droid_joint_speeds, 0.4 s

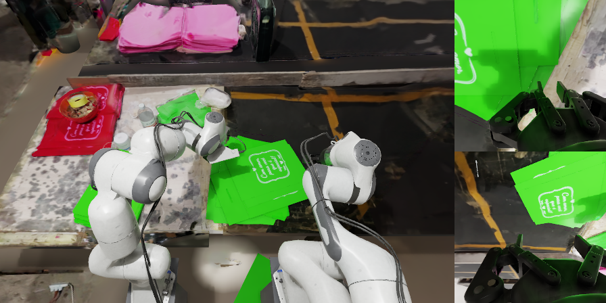R joints -5 -64 -7 -161 -4 127 -8, 349 -363 391, 49 -1 -87, 2 100 0, 88. L joints -4 16 -24 -123 12 140 -54, 514 41 130, 5 1 -100, -29 96 -1, 31. Camera -176 6 1214, 57 -2 -82, -1 -100 1

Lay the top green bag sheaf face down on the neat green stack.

[0.00, 0.00, 0.00, 0.00, 0.00, 0.00, 0.00, 0.00, -0.13, 0.31, 0.06, 0.28, 0.07, -0.04, -0.13, 0.64]
